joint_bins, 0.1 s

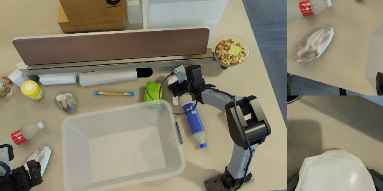R joints 0 117 66 1 -10 -11, 497 -282 14, 64 17 -75, 26 -97 0, 76. L joints 13 76 98 -85 5 12, 269 358 302, 46 1 -89, 0 -100 -1, 98. Camera 112 30 951, 37 -14 -92, -35 -94 0

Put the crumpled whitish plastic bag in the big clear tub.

128 123 130 125 128 128 93 128 128 128 128 128 128 255
